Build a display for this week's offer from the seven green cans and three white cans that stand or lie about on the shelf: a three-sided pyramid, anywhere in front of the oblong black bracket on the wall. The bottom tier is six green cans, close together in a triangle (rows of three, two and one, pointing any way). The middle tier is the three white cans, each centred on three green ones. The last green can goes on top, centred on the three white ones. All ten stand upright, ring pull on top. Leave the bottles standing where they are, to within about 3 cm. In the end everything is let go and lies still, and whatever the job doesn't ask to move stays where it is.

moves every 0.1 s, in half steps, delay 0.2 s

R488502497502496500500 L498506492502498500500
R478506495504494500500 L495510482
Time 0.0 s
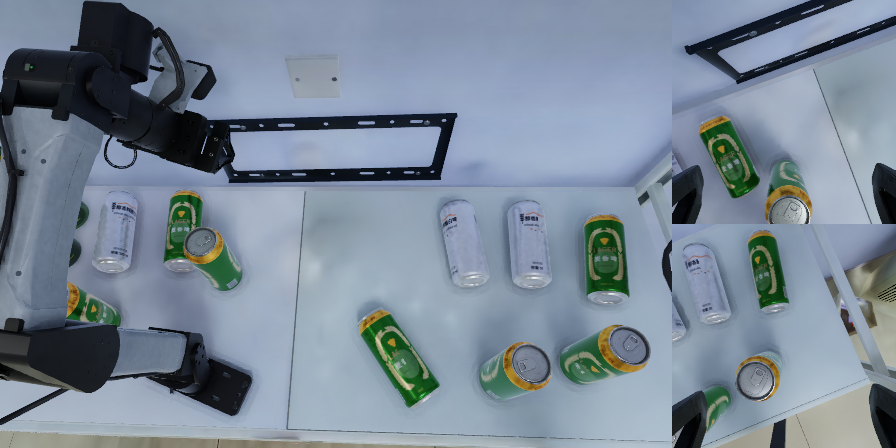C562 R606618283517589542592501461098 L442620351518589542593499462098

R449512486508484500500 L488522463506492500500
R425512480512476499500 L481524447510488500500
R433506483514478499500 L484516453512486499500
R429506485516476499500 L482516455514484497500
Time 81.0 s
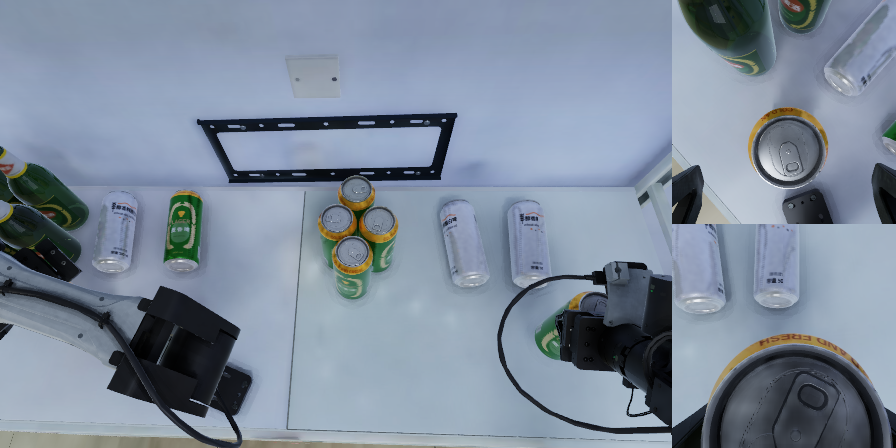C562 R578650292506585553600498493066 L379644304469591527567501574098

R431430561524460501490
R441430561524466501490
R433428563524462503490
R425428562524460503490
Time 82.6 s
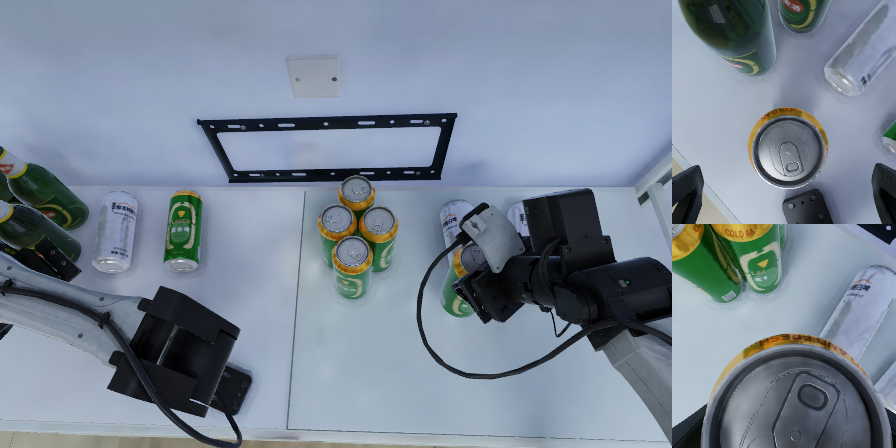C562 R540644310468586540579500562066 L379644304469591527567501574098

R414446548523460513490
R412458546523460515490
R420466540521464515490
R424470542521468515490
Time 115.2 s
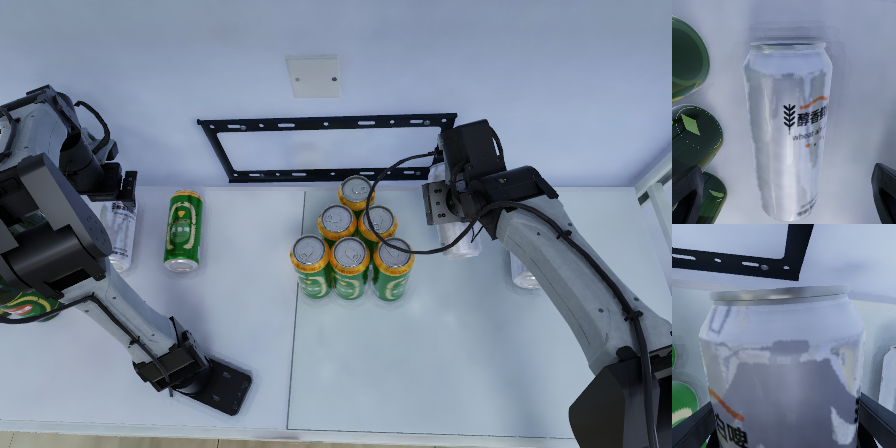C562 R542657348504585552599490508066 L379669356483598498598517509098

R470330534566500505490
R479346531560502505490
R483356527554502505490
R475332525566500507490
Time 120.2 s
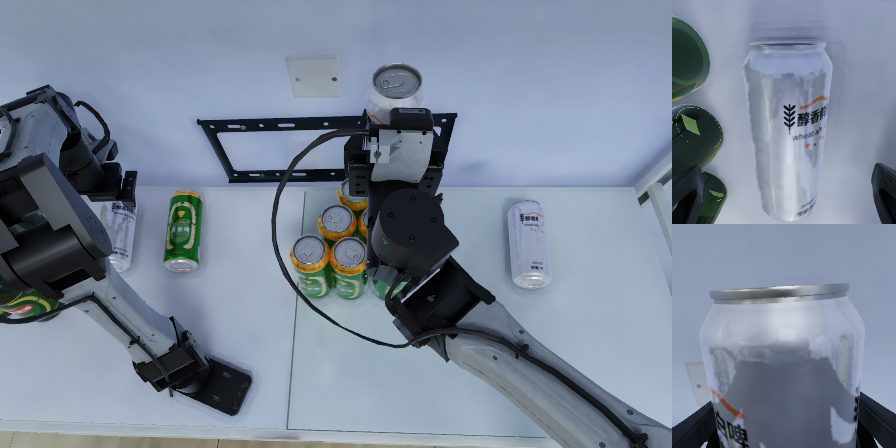C562 R511597342509489599600502492066 L379669356483598498598518509098

R460500496529492513490
R464510496527492513490
R472516497523492511490
R476520499518490509490
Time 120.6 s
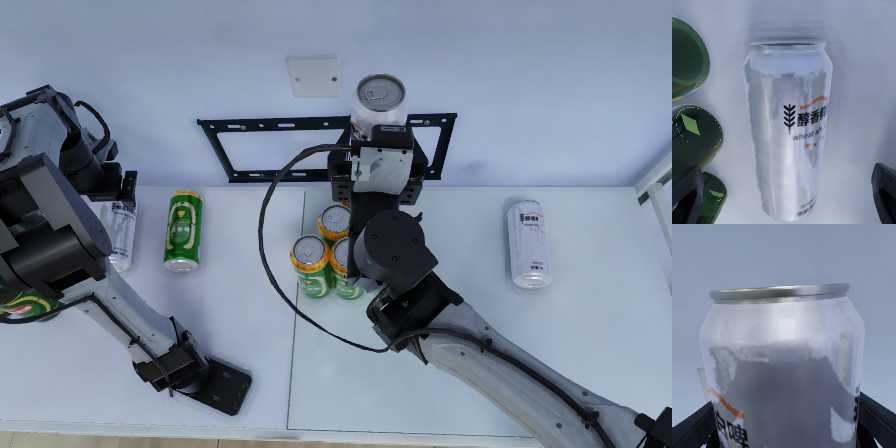C562 R506599342510482598599505491066 L379669356483598498598518509098

R480516501514490507490
R482510501514490507490
R480508501512490507490
R480504501512490505490
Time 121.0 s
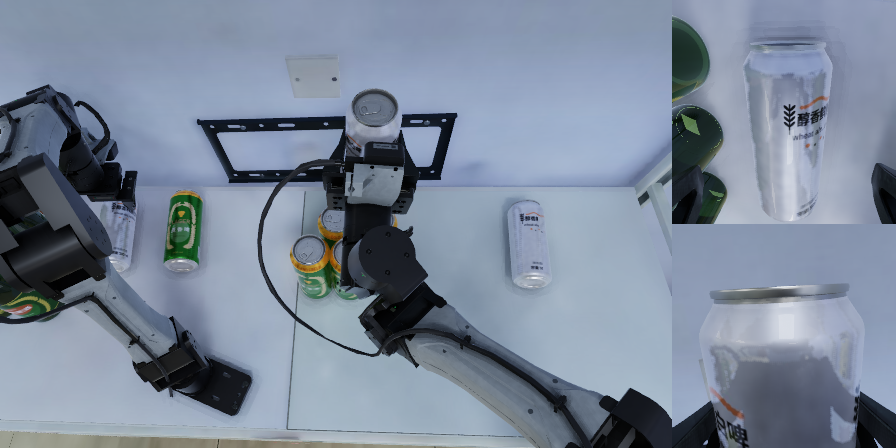C562 R505604341510480597599506491066 L379669356483598498598518509098

R478508501512490505490
R476512501512488505490
R476516501510488504490
R476516501510488504490
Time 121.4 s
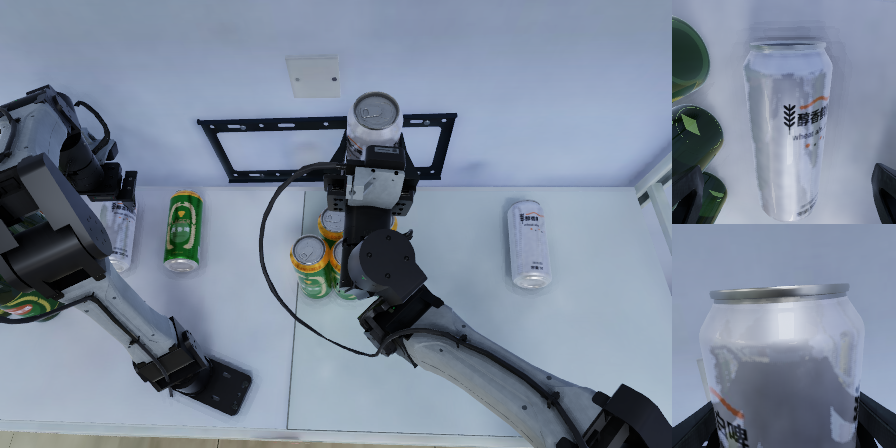C562 R505605341511479597599507490066 L379669356483598498598518509098

R476510501510488504490
R476502501510488506490
R478498499512488505490
R478498499512488505490
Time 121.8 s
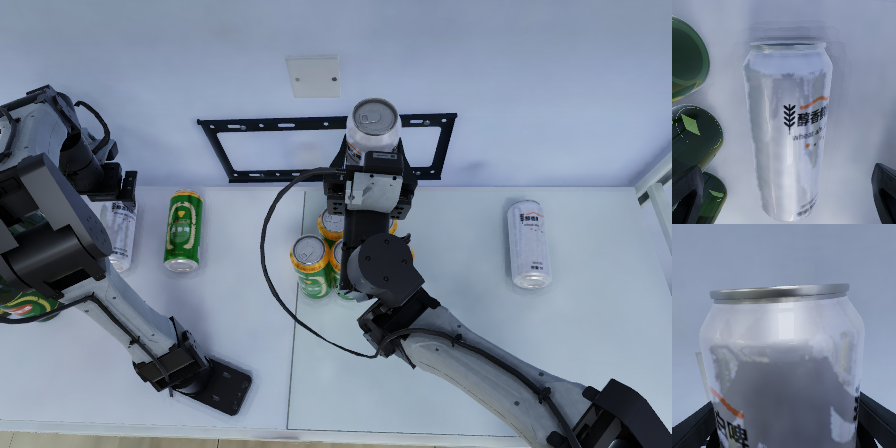C562 R505608342511479597599507490066 L379669356483598498598518509098

R478498501512488505490
R478500501510488504490
R476502501510488504490
R478502501510488504490
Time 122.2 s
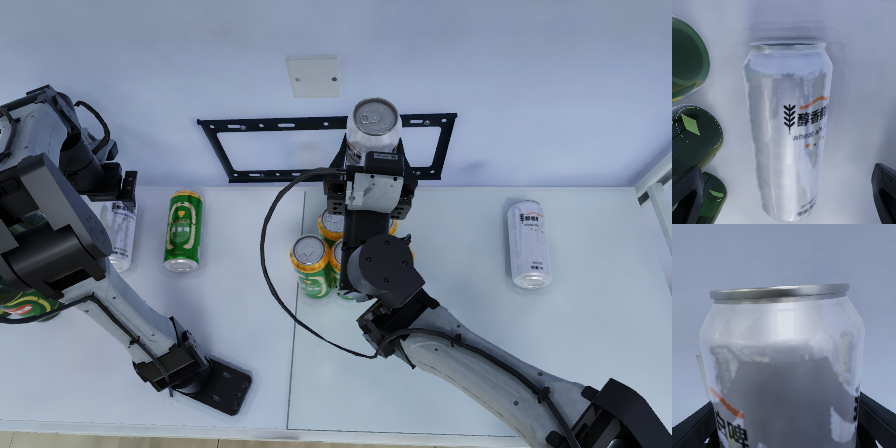C562 R505607341511478597599508490066 L379669356483598498598518509098

R474514503508488502490
R470526507506488500490
R466542510504488498490
R463552512504486498490
R466540508504486498490
R468532506506486500490
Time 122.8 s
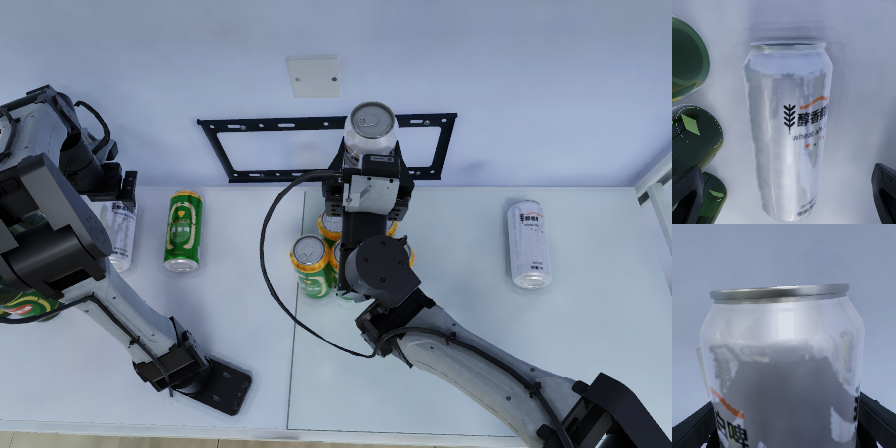C562 R504611342511480597599506490066 L379669356483598498598518509098

R470522503508488502490
R470520503508486502490
R472518503508486504490
R472516503508488504490
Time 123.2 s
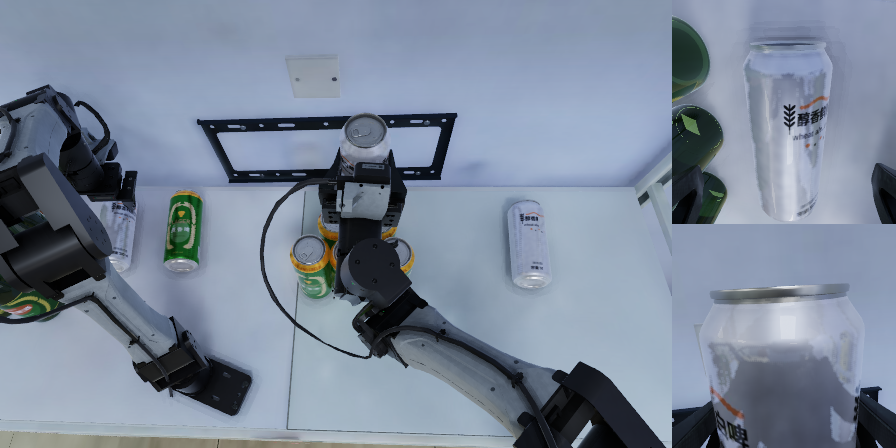C562 R503617343510482598599503490066 L379669356483598498598518509098

R474514503508488504490
R474516503508486504490
R474514503508488504490
R474514503508488504490
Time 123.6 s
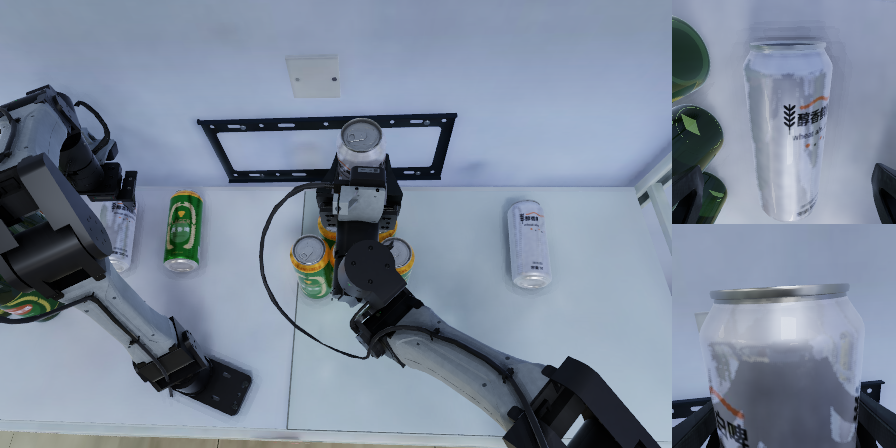C562 R502620344510484598600502490066 L379669356483598498598518509098

R474514503508488504490
R476508501508488504490
R478502499510488506490
R480498499510488506490
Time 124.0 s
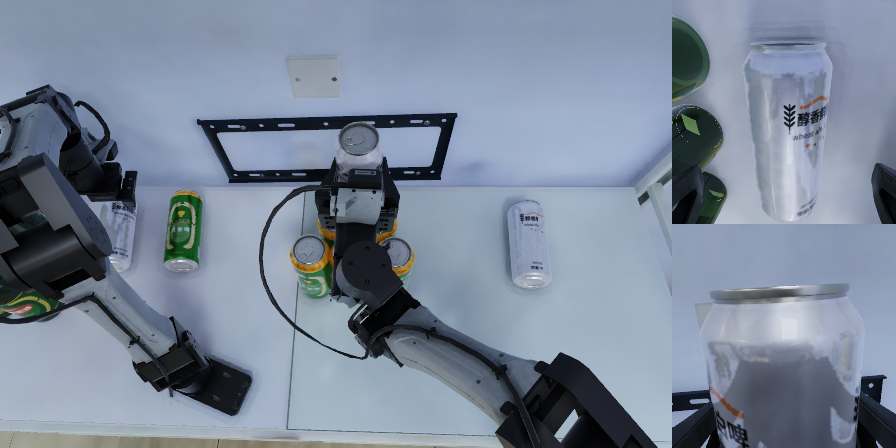C562 R501622344510485598600500490066 L379669356483598498598518509098

R480498499510488506490
R480500499510488506490
R480500499510488506490
R480500499510488506490
R480500499510488506490
R480500499510488506490
R480498499510488506490
R482498497510488506490
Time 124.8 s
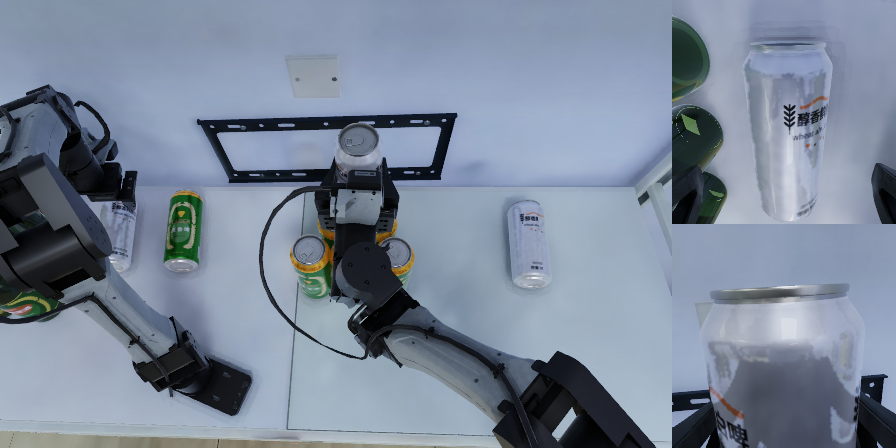C562 R501623344509484598600501491066 L379669356483598498598518509098

R488496495508492506490
R492498494508494506490
R494502496508494506490
R494504498506496506490
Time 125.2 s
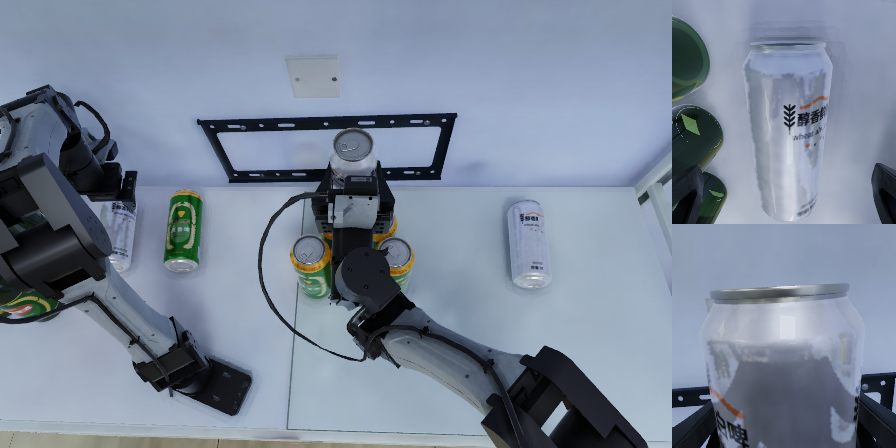C562 R499625344506482598600502494066 L379669356483598498598518509098

R494506498504496504490
R496508498504496502490
R494516500
R492546504494498492490
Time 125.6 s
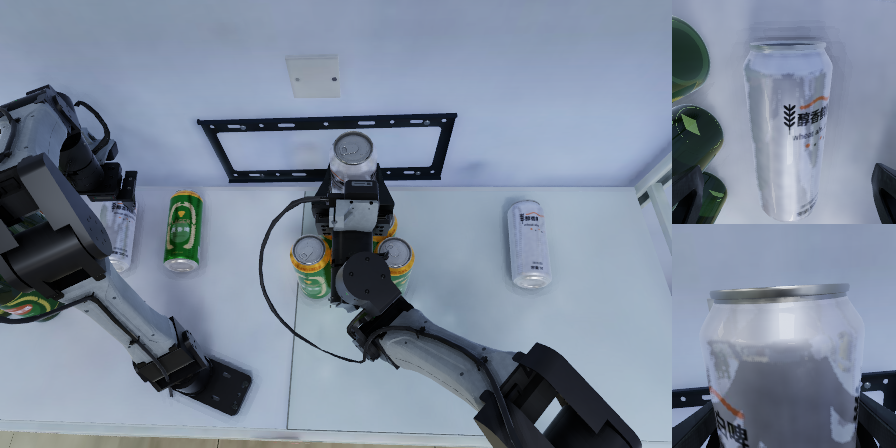C562 R499626344506481598600503495066 L379669356483598498598518509098

R490574508483498485490
R490574508481498483533
R490574508481498483533
R490574508481498483528
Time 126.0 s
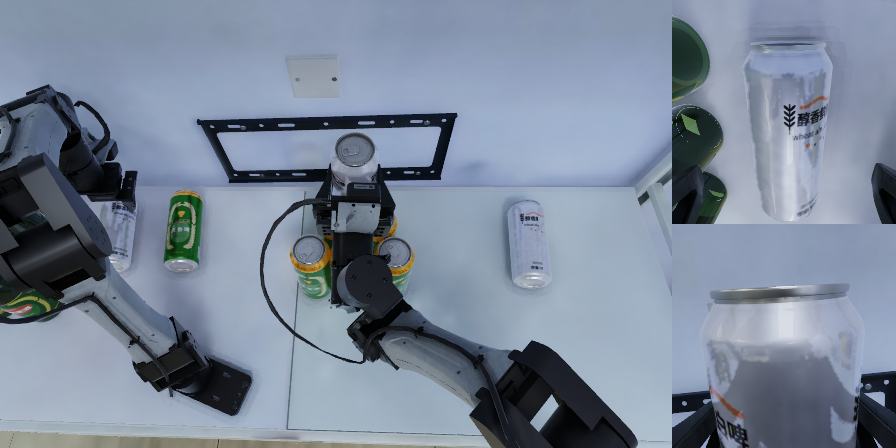C562 R499625344506479597600505495068 L379669356483598498598518509098

R490576510479500483500
R490578510479500481500
R490578510479500481500
R490578510479500481500
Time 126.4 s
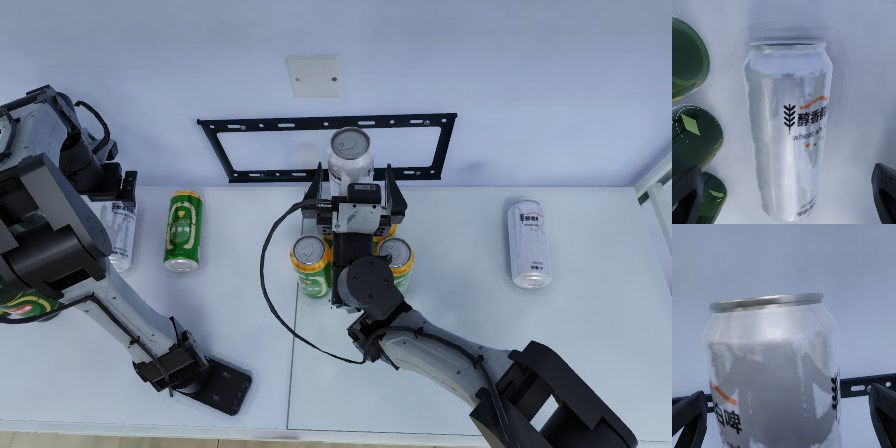C562 R499625343506477597600506496098 L379669356483598498598518509098

R490568504477500481500
R490558496477500481500
R489530481479500481500
R492498466479502481500
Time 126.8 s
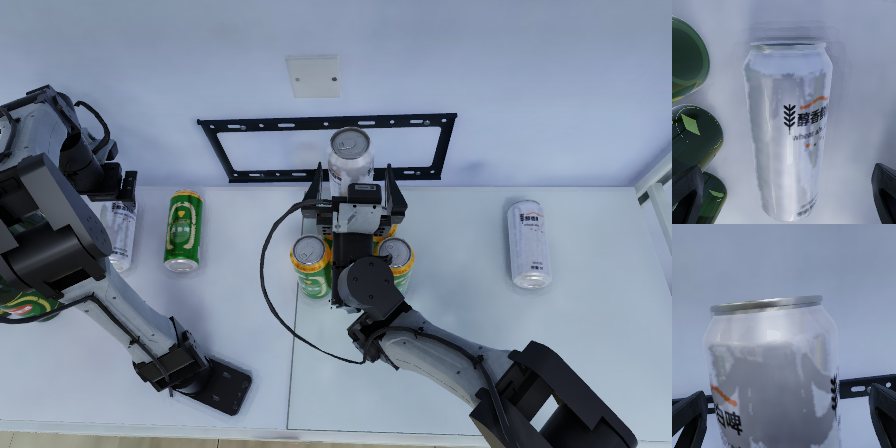C562 R499625343506477597600507496098 L379669356483598498598518509098

R504460452479504485500
R515438443479506487500
R535460442469504485500
R549496446455504482500
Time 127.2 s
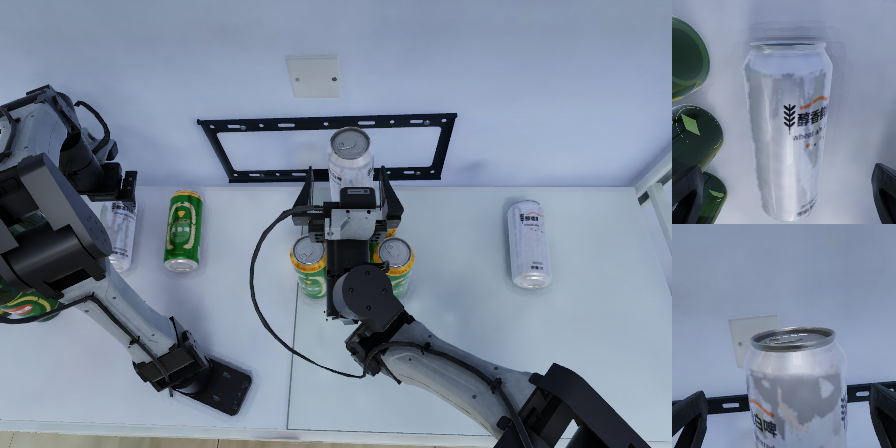C562 R497616336503477597600507499098 L379669356483598498598518509098

R560550461441502477500
R565584471431500475500
R572622489423498472500
R578646500417498472500
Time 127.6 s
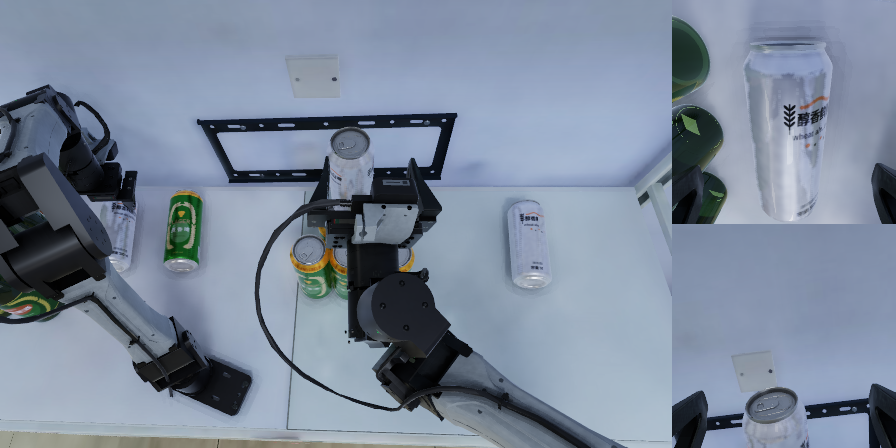C562 R504599326502484599599512500098 L379669356483598498598518509098

R558640507431500473500
R532620502447500477500
R536604502447498483500
R560594507441500487500
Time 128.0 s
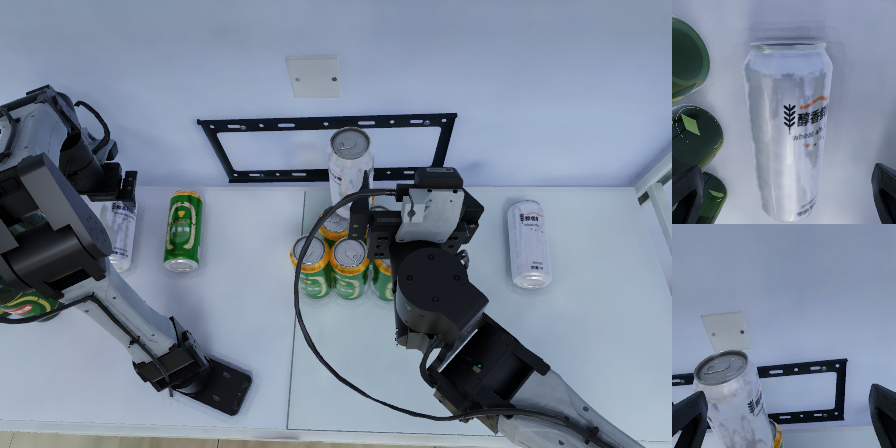C562 R515606325501508600600507499098 L379669356483598498598518509098

R562580505447502489500
R574580504443504491500
R574590500439502491500
R564586497443502491500
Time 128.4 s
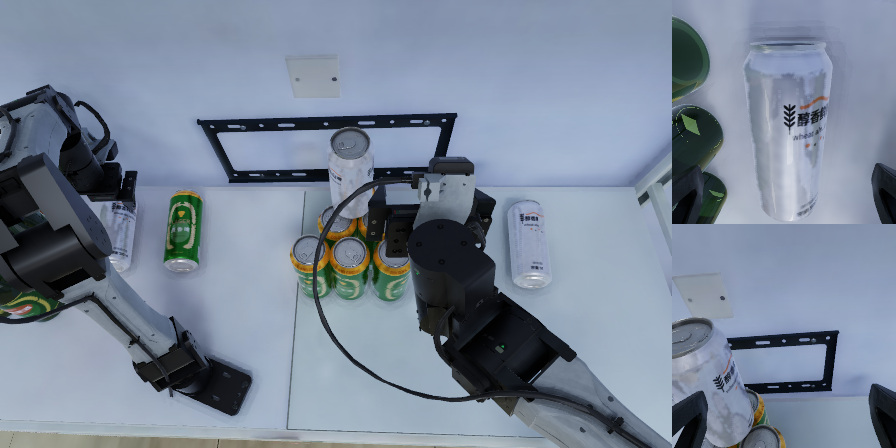C562 R521613328500525597600505499098 L379669356483598498598518509098

R572594500439504491500
R572608498433502491500
R560604497437502491500
R570612497433504491500
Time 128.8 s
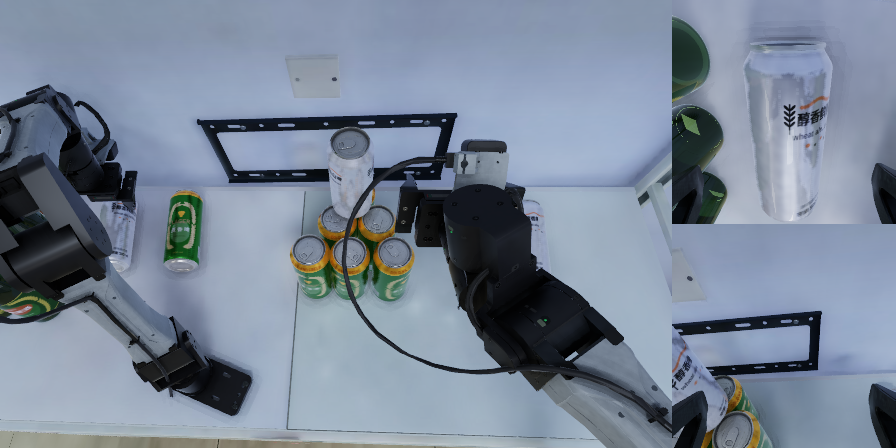C562 R530615331500540592600506498098 L379669356483598498598518509098

R572614494429502491500
R562604489436502493500
R572606489434504493500
R573608482430502493500
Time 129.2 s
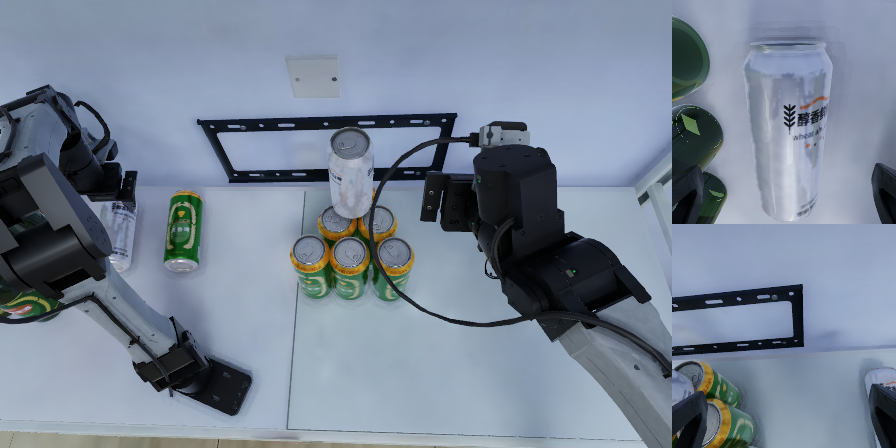C562 R540621336501557582600506495098 L379669356483598498598518509098

R563598481436502493500
R573604476432502493500
R575608470428502494500
R567598469434500495500
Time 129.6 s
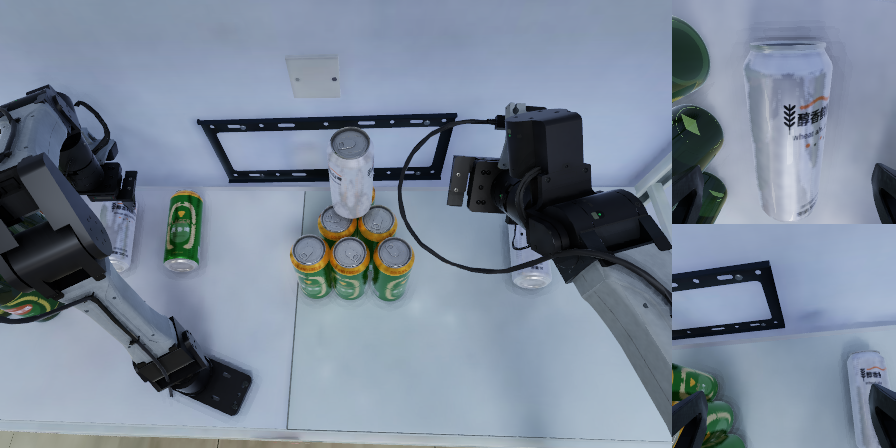C562 R549627340502571571599506491098 L379669356483598498598518509098

R574602466432502495500
R574606458428500496500
R568598461432500497500
R572604454430502497500
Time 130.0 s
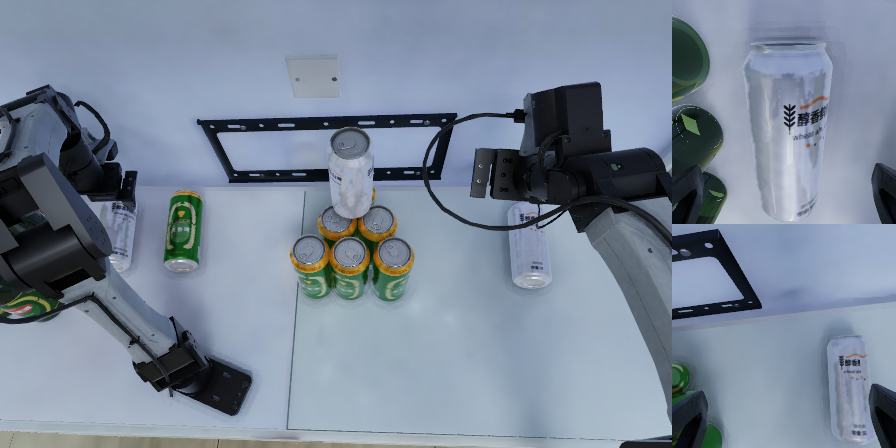C562 R559634344503582557599504489098 L379669356483598498598518509098

R573608446426502500500
R569604447428502500500
R569612441430502501500
R561614431432500501500
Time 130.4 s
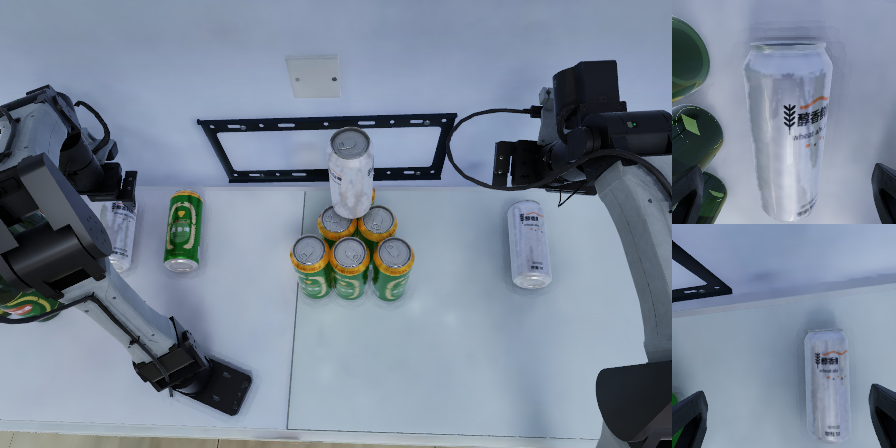C562 R570642349504591542599502487098 L379669356483598498598518509098

R549606430436500503500
R537588432442500503500
R523580433450500502500
R513576431456500502500
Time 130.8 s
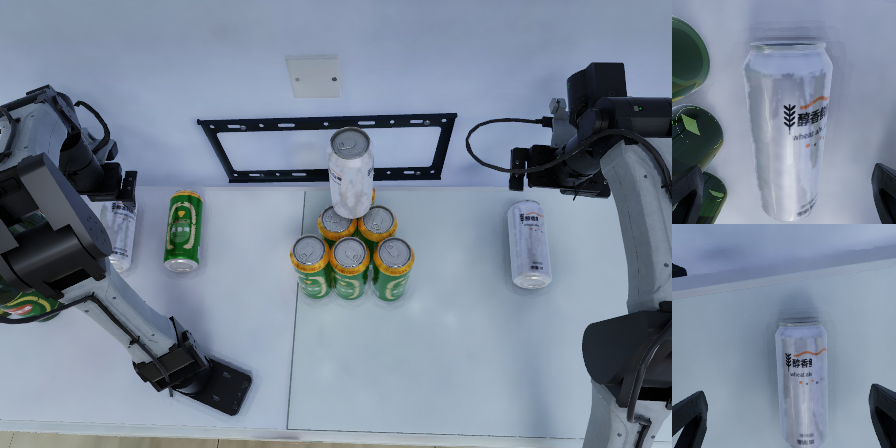C562 R579652350504596527599500485098 L379669356483598498598518509098

R509572431460500502500
R509564437464500502500
R511544445470502501500
R511530447474502501500
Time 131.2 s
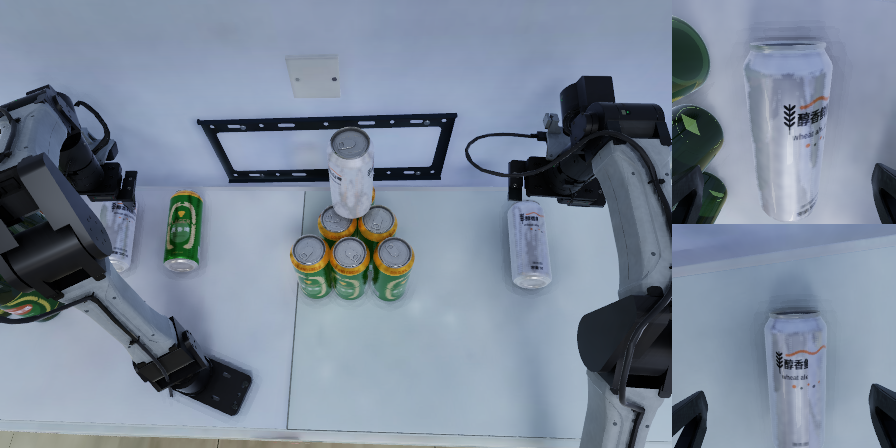C562 R580661349504598518599499486098 L379669356483598498598518509098

R511532445474502501500
R509538441472502501500
R509534441472502501500
R509522443474502501500
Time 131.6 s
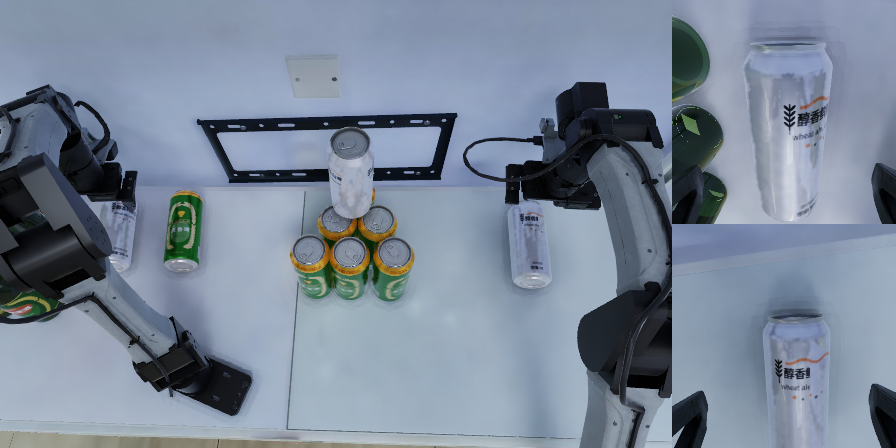C562 R580665349504598518599499486098 L379669356483598498598518509098

R509514443476502501500
R509514441474502501500
R509512437474502501500
R509510437474502501500
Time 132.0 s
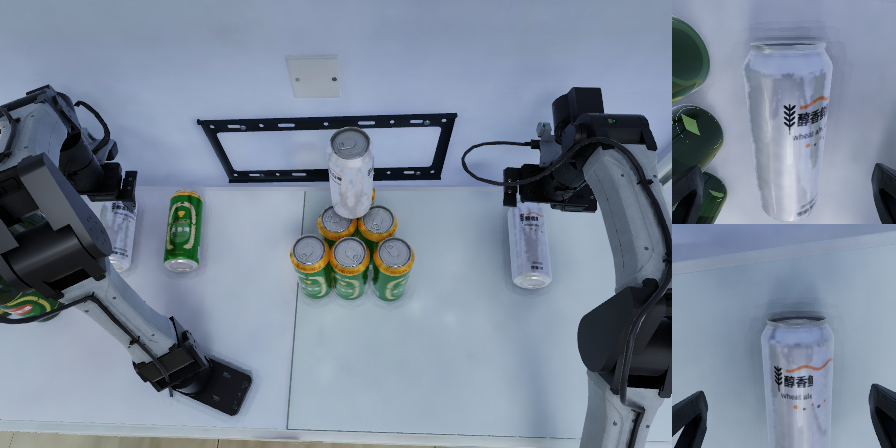C562 R580667350504598518599499487098 L379669356483598498598518509098

R509510437474502501500
R509508437474502501500
R509506437474502501500
R509506437474502501500
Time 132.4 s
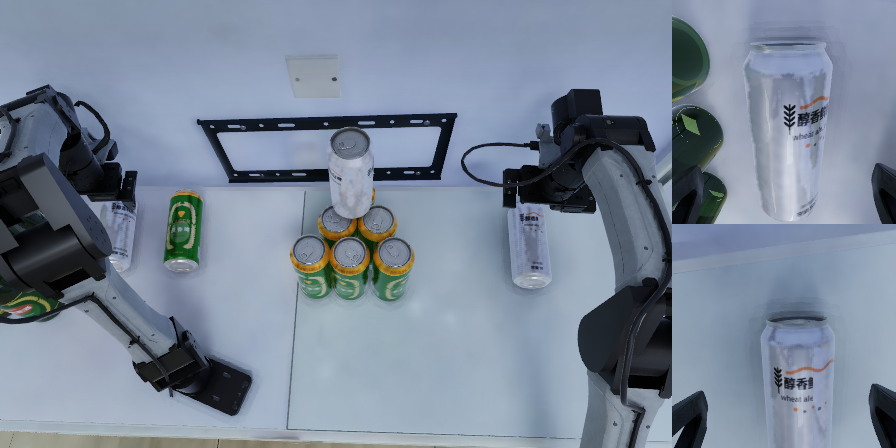C562 R580667350504598518599499487098 L379669356483598498598518509098

R509506437474502501500
R509506437474502501500
R509506437474502501500
R509506437474502501500
R507506440474502501500
R503508446476502501500
R500508454480502501500
R498508462482500501500
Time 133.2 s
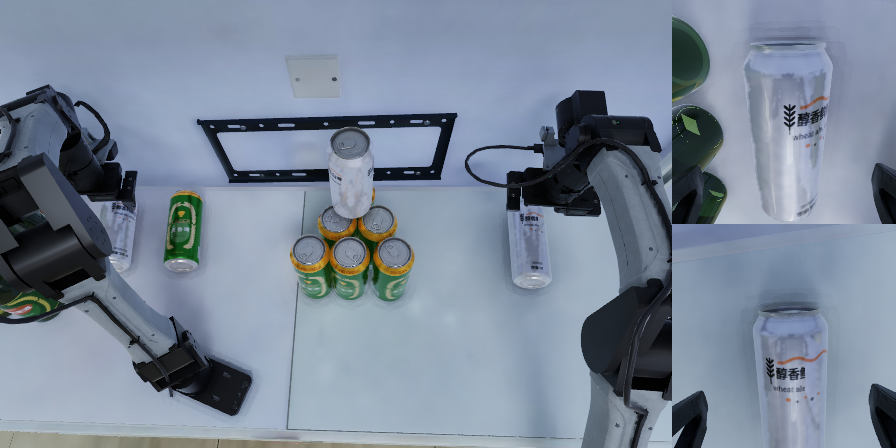C562 R582667347504599515599498486098 L379669356483598498598518509098

R498506464484500501500
R498504466484500501500
R498504468484500501500
R498504468486500501500
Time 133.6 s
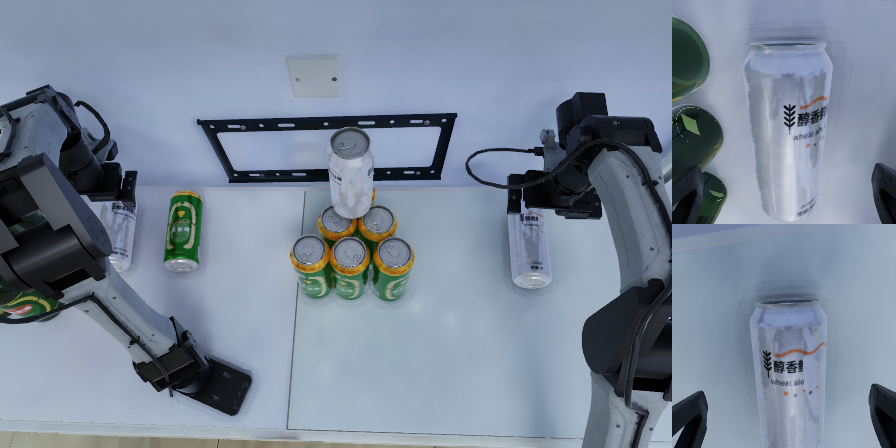C562 R582668346504599513599498486098 L379669356483598498598518509098

R499504470486500501500
R499504470486500501500
R499504470486500501500
R499504470486500501500
R499504470486500501500
R499504470486500501500 L510494498502502498500
R499504470486500501500 L522486497504504498500
R499504472488500501500 L550466492508510492500
R499502478490502500500 L573448486511514487500
R499502486494502500500 L605424479515520481500
R500502490 L623416474515524477500
R500502492 L633416470515526475500
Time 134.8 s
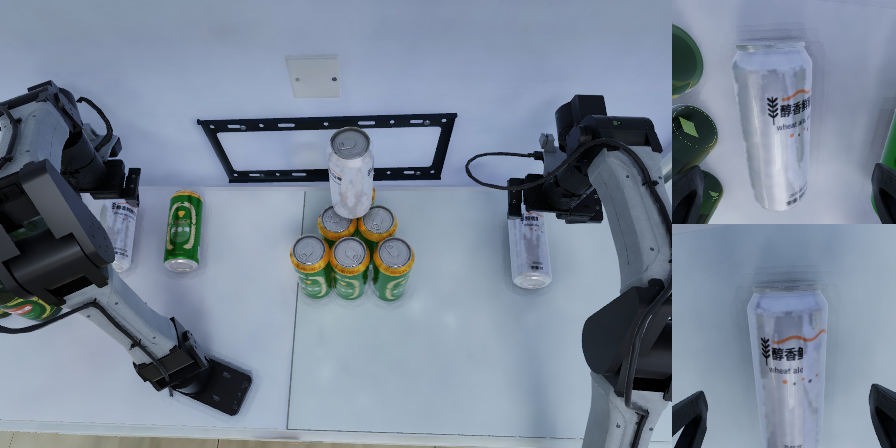C562 R581668344503600509599498486098 L383664356484599502599516506098

R500502492 L637420467513528473500
R500500492 L637420467513528473500
R500502492 L635416467515526473500
R500502492 L633410470519526475500
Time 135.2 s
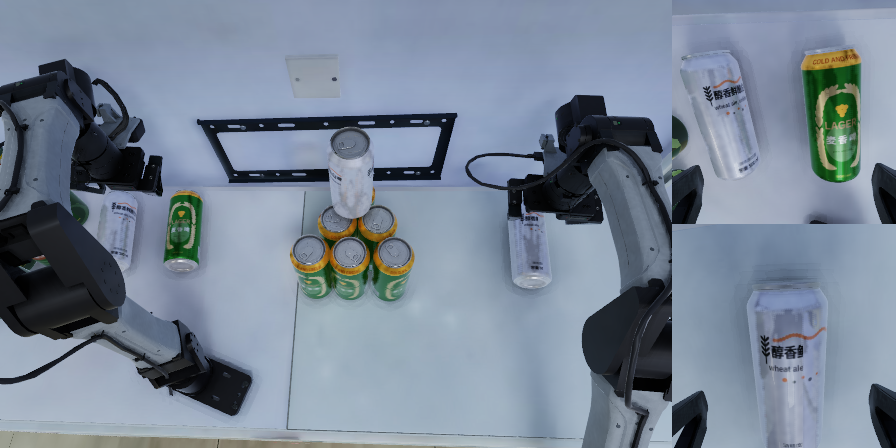C562 R581668343503600509599498486098 L402651353494599513599507493098

R500502492 L631408470521526475500
R500500492 L629408470521526475500
R500500494 L627410470519526475500
R500502494 L627412470519526477500
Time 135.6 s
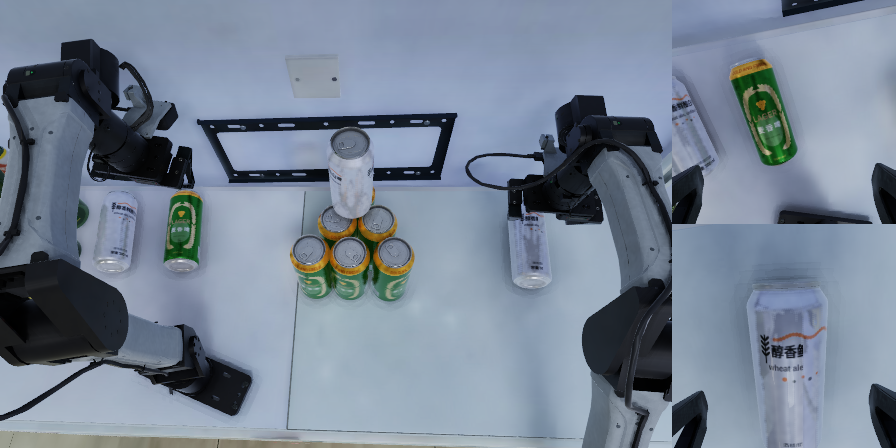C562 R581668343503600509599498486098 L422638350507597523597499476098

R500502494 L625412468519528477500
R500502494 L622412466521528479500
R500502494 L621410468523526479500
R500502494 L619410468525526481500
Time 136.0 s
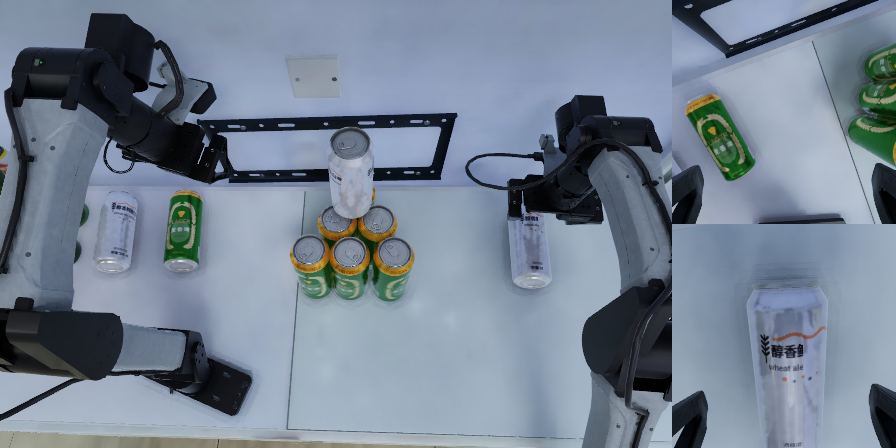C562 R581668343503600509599498486098 L442624347520593531591494459098

R500500494 L617410470525526481500
R500500494 L615412472527526483500
R500502494 L613416478527524485500
R500500494 L602434489523520487500
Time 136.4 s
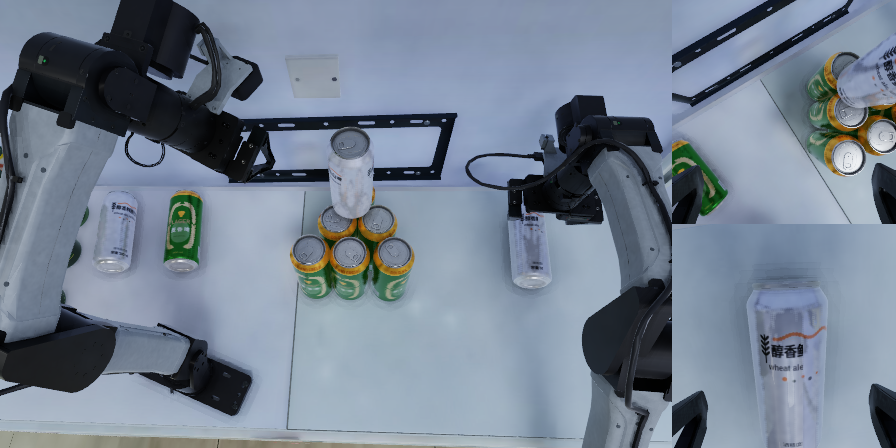C562 R581668343503600509599498486098 L462610342534586538581493442098

R500500494 L590446500523516489500
R500500494 L578452504523512489500
R502502494 L574460508523510489500
R500502494 L571466511523508489500
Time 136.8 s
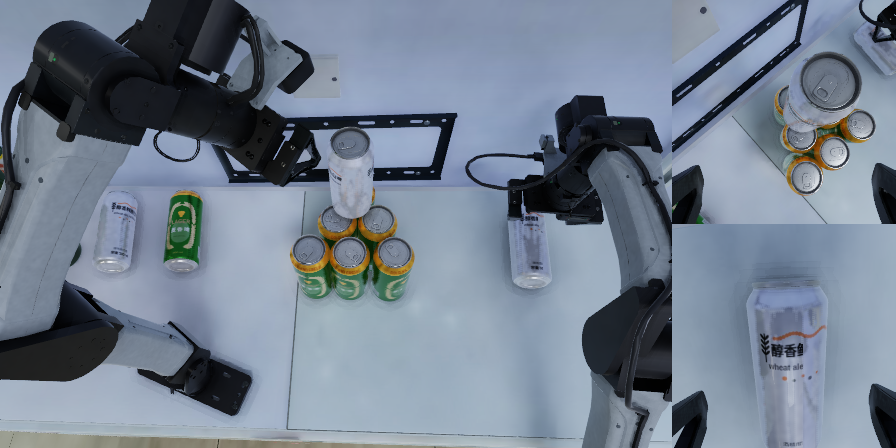C562 R581668343503600509599498486098 L478601337545580540571496429098

R500502496 L561474515521506489500
R500502496 L547488520517502489500
R500500496 L535500522514500491500
R500502496 L527510519510500494500
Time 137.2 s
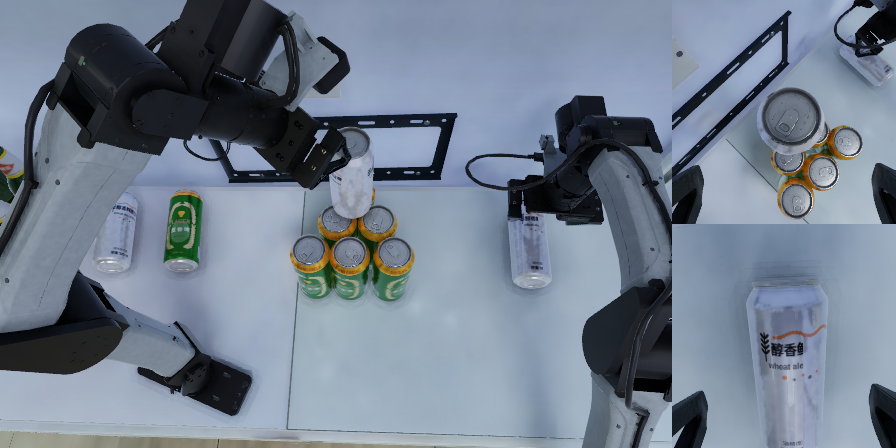C562 R581668343503600508599498486098 L488598337549575543566500425098

R500500496 L521502513510500492500
R500500496 L518494509510500490500
R500500496 L514490507509500488500
R500500496 L512488507509500488500
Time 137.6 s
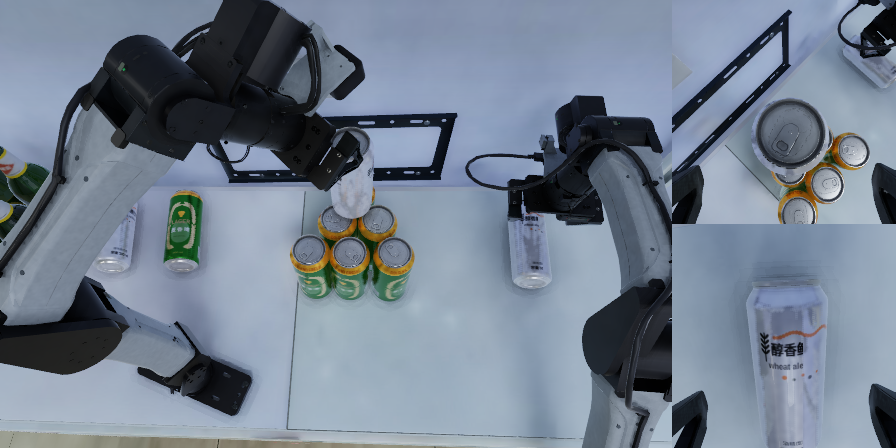C562 R581668343503600508599498486098 L491603339548576544566502425098

R500500496 L512492505510500490500
L512490505510500490500
L510486504510500490500
L508480504510500490500
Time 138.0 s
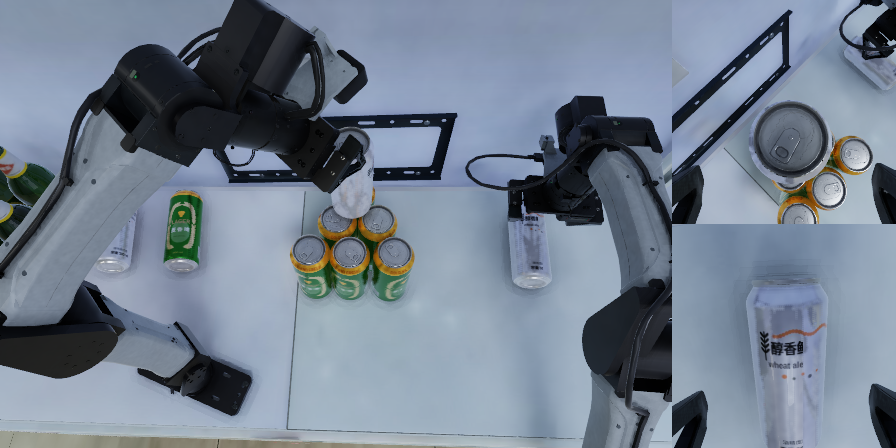C562 R581668343503600508599498486098 L491605340549575544566502425098

L508476502510500490500
L506478502508500490500
L506480500508500492500
L506480500508500492500
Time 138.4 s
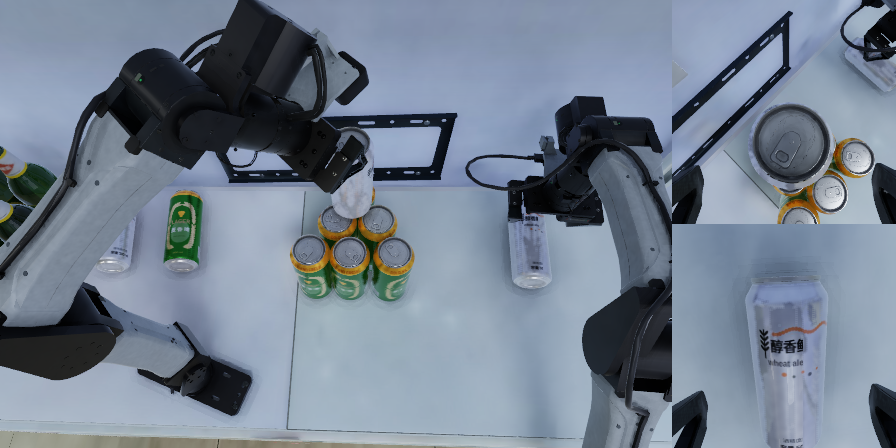C562 R581668342503600507599498486098 L492606340549575545566502425098

L506480500508500492500
L506480500508500492500
L506480500508502492500
L504482500506502492500
L502488502504500494500
L502494502
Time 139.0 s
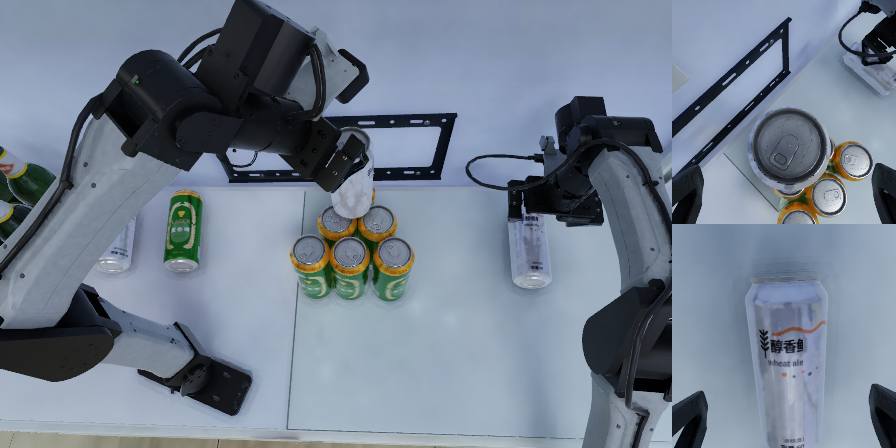C562 R581668342503600507599498486098 L492604340550573546566502425098

L504496502
L504498500
hold
hold
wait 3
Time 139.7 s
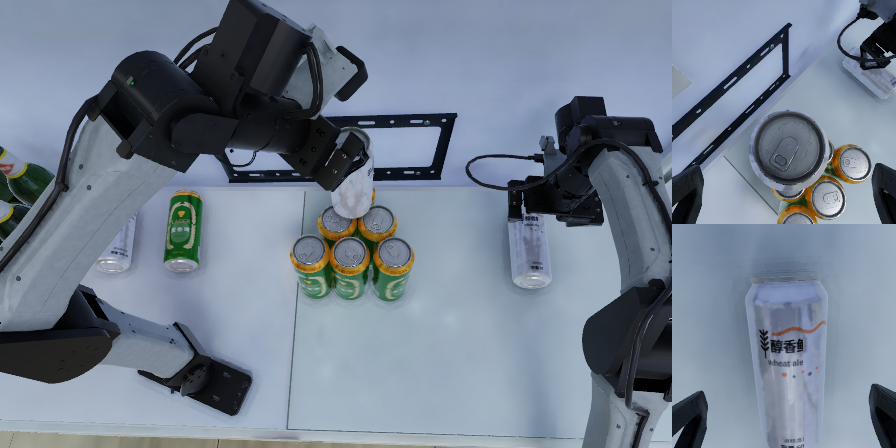C562 R581668342503600507599498486098 L492604340551572547566502425098

hold
hold
hold
hold
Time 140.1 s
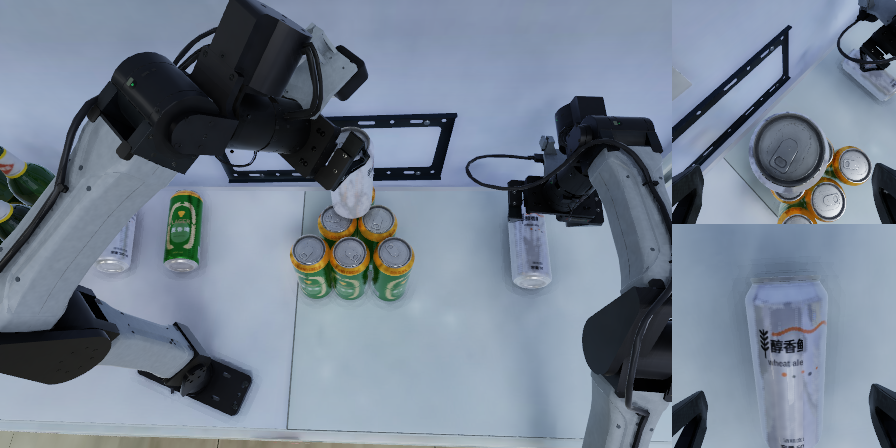C562 R581668342503600507599498486098 L493603340552571547566502425098

hold
L506504506502502498500
L513508511506502496500
L521530517506502496500
L525546521508502494500
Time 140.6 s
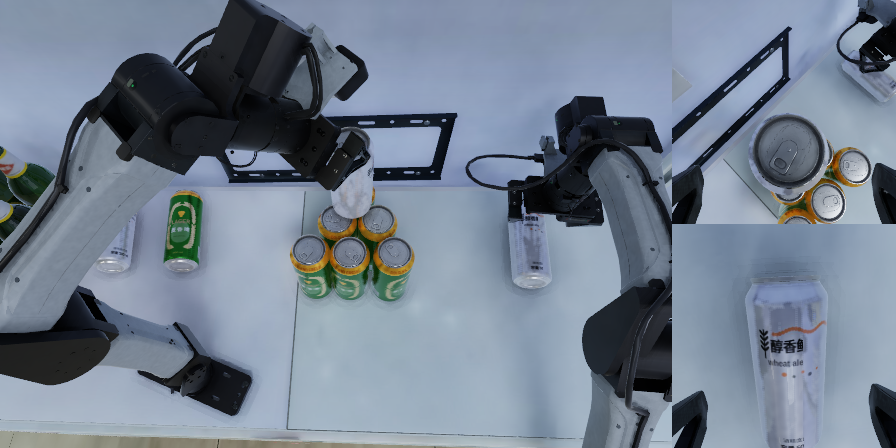C562 R581668342503600507599498486098 L493604340552571547566502425098

L527560523506502496500
L527560523506502496500
L525544521506502496500
L521536517506502496500
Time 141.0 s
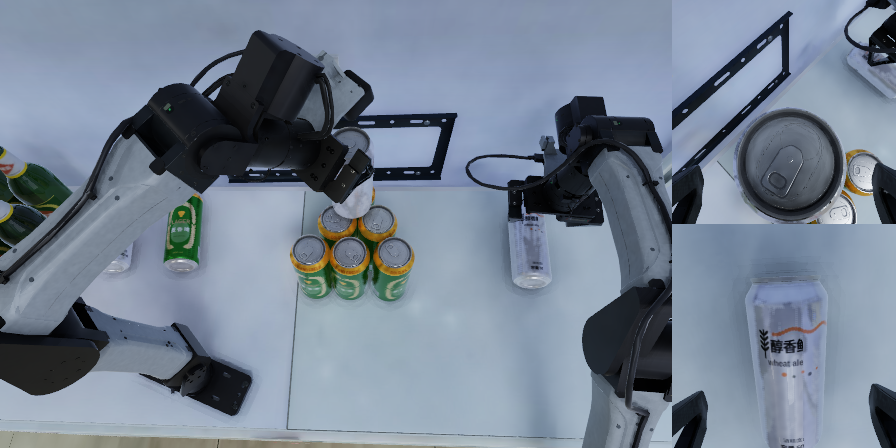C562 R581668342503600507599498486098 L495615342551572547566502425098

L515520513504502496500
L508514508
L506502506504502498460
L502498504502502498460
